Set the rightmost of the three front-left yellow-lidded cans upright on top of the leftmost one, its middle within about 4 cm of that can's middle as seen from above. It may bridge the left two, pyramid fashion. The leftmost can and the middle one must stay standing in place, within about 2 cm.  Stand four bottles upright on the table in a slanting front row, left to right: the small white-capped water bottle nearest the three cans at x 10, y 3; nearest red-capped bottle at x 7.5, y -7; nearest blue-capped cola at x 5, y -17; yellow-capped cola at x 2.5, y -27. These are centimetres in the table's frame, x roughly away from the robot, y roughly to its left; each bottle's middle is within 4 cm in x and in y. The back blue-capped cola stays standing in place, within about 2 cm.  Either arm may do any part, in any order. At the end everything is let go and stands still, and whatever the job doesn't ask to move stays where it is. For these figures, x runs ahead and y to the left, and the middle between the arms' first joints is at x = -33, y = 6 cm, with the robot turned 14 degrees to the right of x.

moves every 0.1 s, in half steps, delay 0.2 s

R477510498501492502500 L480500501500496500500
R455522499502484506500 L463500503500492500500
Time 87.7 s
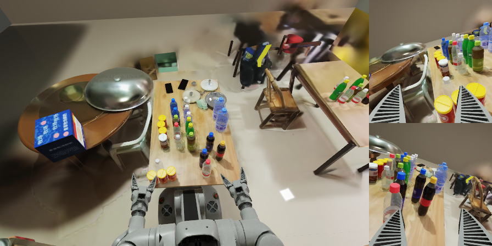C551 R560763365494539592594470519119e549721202 L430759357492536593596527498118e389698212

R421540494502472509500 L436504502500488500500
R397548490503464510500 L417504505500486500500e537510460
R383552489503460513500 L406504504499484498500e543518458
R383552489503458513500 L400502503499480498500
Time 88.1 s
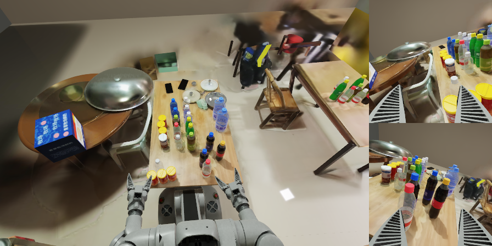C551 R548769364479537590591474531119e552723203 L421759358486536593596528503118e391698210

R384552496503458513491 L403502504500480500500
R385552501500456513491 L407502505500482500500
R384552512499454514482 L424502504500486500500e522526489
R382552522499454514488 L442502502500490500500e522528489
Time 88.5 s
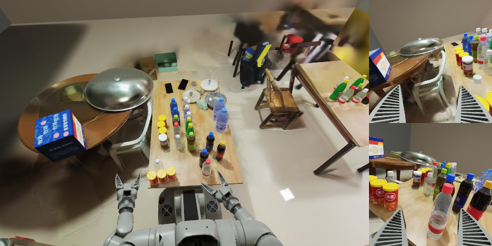C551 R525780361451534580581483556112e561733210 L402759359475536590595527515118e397700204

R385550535500454513487 L467502502500494500500
R390550544499454514495 L487504500
R397548551498454513500 L499504498
R402546557496456511500 L499504498
